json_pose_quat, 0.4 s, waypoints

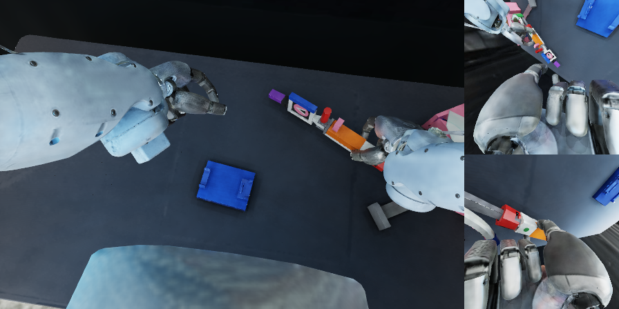R 482 -270 57, 2 21 -98, -80 59 11, 28, tips -53 -75 197, -50 -111 198, -27 -76 98, -7 -80 92, 11 -87 83. L 483 22 218, -7 -67 -74, 73 47 -50, 22, tips -46 81 195, -45 111 195, -22 76 100, -3 78 94, 16 85 83. Camera 201 -15 773, 33 2 -94, 5 -100 0
{"right": {"position": [0.482, -0.270, 0.057], "rotation": [0.055, -0.445, 0.889, 0.089], "gripper": 0.028, "thumb": [-0.053, -0.075, 0.197], "index": [-0.050, -0.111, 0.198], "middle": [-0.027, -0.076, 0.098], "ring": [-0.007, -0.080, 0.092], "little": [0.011, -0.087, 0.083]}, "left": {"position": [0.483, 0.022, 0.218], "rotation": [0.112, 0.381, 0.851, -0.344], "gripper": 0.022, "thumb": [-0.046, 0.081, 0.195], "index": [-0.045, 0.111, 0.195], "middle": [-0.022, 0.076, 0.100], "ring": [-0.003, 0.078, 0.094], "little": [0.016, 0.085, 0.083]}}

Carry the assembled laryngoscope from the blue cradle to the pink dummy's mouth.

{"right": {"position": [0.428, -0.286, 0.057], "rotation": [0.035, -0.624, 0.775, 0.094], "gripper": 0.015, "index": [-0.051, -0.111, 0.199]}, "left": {"gripper": 0.024, "index": [-0.045, 0.110, 0.195]}}
